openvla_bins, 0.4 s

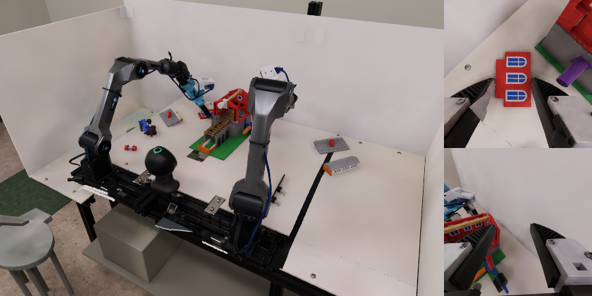R 165 -234 1221, -17 -34 92, 94 -34 5, 70. L -66 -167 1428, 48 64 60, 26 55 -79, 70. Camera 840, 0 -82 -57

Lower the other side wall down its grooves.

128 128 128 128 128 128 189 128 127 128 128 128 127 80
